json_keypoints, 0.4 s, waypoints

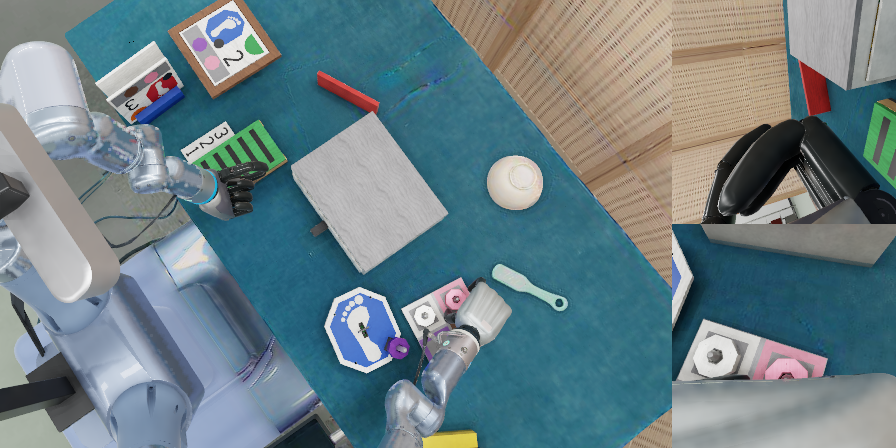R 528 -259 55, -10 49 -86, 98 18 -1, 53, tips -25 84 127, -41 126 148, -39 76 93, -50 75 74, -64 75 60. L 356 146 181, 94 14 -30, -31 8 -95, 22, tips 10 95 118, 34 111 147, 30 71 85, 43 79 70, 57 75 56. Camera 304 -154 1217, 10 14 -99, 82 -58 0
{"right": {"points": [539.6, -318.3, 158.7, 492.3, -265.6, 55.3, 564.0, -252.7, 54.7], "thumb": [-24.8, 84.2, 126.7], "index": [-41.5, 125.5, 148.0], "middle": [-39.1, 75.9, 92.7], "ring": [-50.3, 75.3, 73.7], "little": [-64.1, 75.0, 59.5]}, "left": {"points": [243.2, 129.0, 216.7, 349.9, 147.3, 160.9, 363.0, 144.1, 200.3], "thumb": [10.2, 95.4, 118.1], "index": [33.7, 111.1, 147.2], "middle": [29.6, 71.4, 85.3], "ring": [42.5, 78.6, 69.8], "little": [56.5, 74.9, 56.3]}}

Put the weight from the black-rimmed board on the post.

{"right": {"points": [539.3, -317.0, 130.3, 489.3, -264.5, 26.9, 566.4, -250.6, 26.4], "thumb": [-24.7, 84.5, 126.4], "index": [-41.5, 125.4, 148.0], "middle": [-39.1, 75.9, 92.6]}, "left": {"points": [243.1, 128.8, 216.7, 348.8, 147.4, 157.9, 363.8, 143.7, 203.3], "thumb": [10.2, 95.4, 118.0], "index": [33.6, 110.6, 147.1]}}
